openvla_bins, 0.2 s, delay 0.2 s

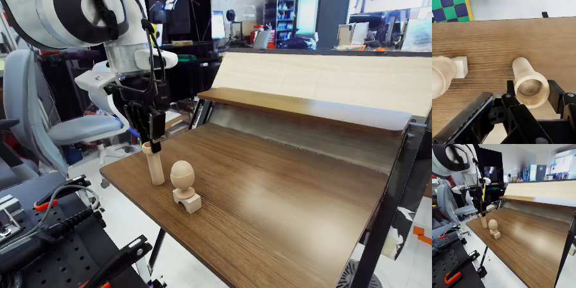R -153 2 544, 7 90 44, -69 -27 67, 42. Camera 334, -7 -90 -43

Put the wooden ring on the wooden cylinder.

128 129 129 128 128 128 4
